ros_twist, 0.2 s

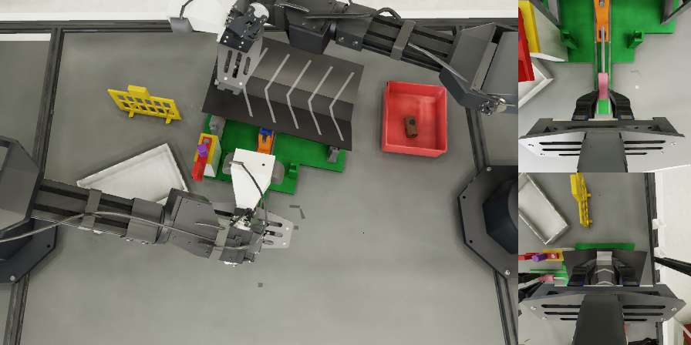R 251 53 118, 6 32 -94, 98 -20 0, 32. L 4 19 31, 34 -7 -94, -21 -98 0, 19. Camera -146 -1 780, 30 0 -95, -1 -100 0

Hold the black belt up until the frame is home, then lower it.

right_twist: {linear: {x: 0.004, y: 0.018, z: -0.090}, angular: {x: 0.00, y: 0.00, z: 0.00}}
right_gripper: {position: 0.000}
left_twist: {linear: {x: -0.019, y: 0.003, z: 0.083}, angular: {x: 0.00, y: 0.00, z: 0.00}}
left_gripper: {position: 0.000}
